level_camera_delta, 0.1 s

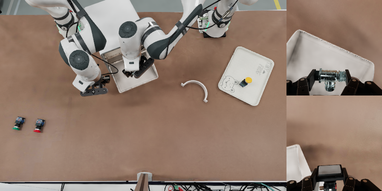R -263 860 374, -7 98 16, -99 -5 -16, 52. L -69 855 444, 0 100 2, -68 1 -73, 61. Camera 1045, -2 94 33, 100 3 0

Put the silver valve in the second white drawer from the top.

R541502511500494501461 L548485530503501502459
